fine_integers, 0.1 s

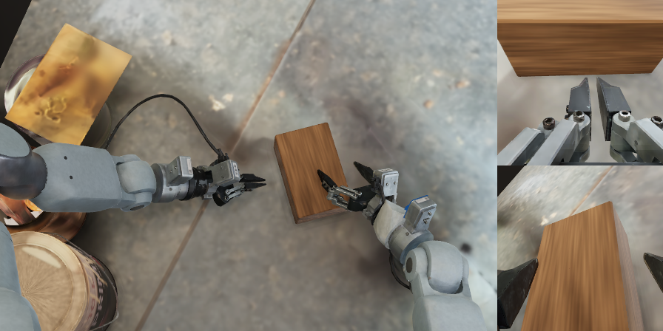R 484 -71 116, 54 68 -49, 54 -73 -42, 92. L 419 68 61, 38 -75 -54, -87 -49 7, 8. Camera 136 3 1329, 24 8 -97, 31 -95 0
48351,-7067,11643,-22137,-4465,-10131,9189,41857,6757,6106,20639,-11527,10776,804

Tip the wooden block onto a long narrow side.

48353,-7070,11639,-22157,-4490,-10126,9260,42349,6341,5750,20702,-11444,10820,776
